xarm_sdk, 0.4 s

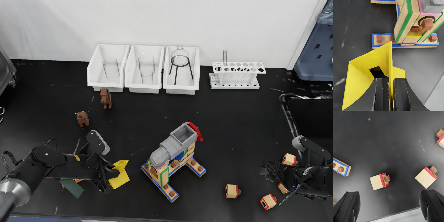R 284 -249 177, 43 18 -88, -30 -89 -33, 56. L 304 192 134, 33 -55 -77, -76 -63 14, 3. Camera -1 24 766, 65 3 -76, 5 -100 0
right.set_servo_cartesian([283.8, -248.8, 177.3, -159.5, -19.4, -25.8])
right.set_gripper_position(485)
left.set_servo_cartesian([304.3, 191.8, 133.8, 170.0, -38.9, -43.8])
left.set_gripper_position(25)

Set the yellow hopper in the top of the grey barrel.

right.set_servo_cartesian([283.8, -248.6, 177.6, -159.4, -19.4, -25.8])
right.set_gripper_position(486)
left.set_servo_cartesian([326.0, 198.0, 163.6, 180.2, -37.6, -48.9])
left.set_gripper_position(0)
